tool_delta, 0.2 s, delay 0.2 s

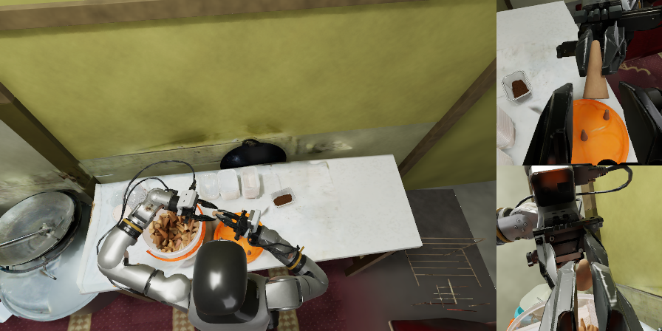R -87 801 312, -87 -35 34, 30 16 94, 10. L -108 806 316, 93 36 -12, -15 6 -99, 30. Camera 1114, 0 86 52, 100 0 0

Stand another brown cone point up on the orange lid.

R500500500500500500496 L497500485500500500501
